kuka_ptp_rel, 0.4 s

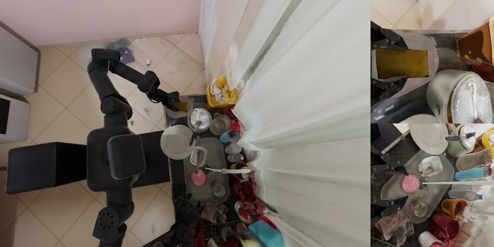R joints -102 -109 86 -147 -97 62 1, 322 -277 319, 44 36 -82, 64 -77 0, 50. L joints 75 65 49 -142 83 39 26, 291 342 150, 54 -10 -84, -19 -98 0, 62. Camera 297 -35 1223, 3 21 -98, 99 -12 0

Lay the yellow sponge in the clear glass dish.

R: GRIP(49.8)
L: PTP_REL {A1 -0.09, A2 1.34, A3 -3.00, A4 1.73, A5 -2.05, A6 -2.59, A7 -0.49}
L: GRIP(50.2)
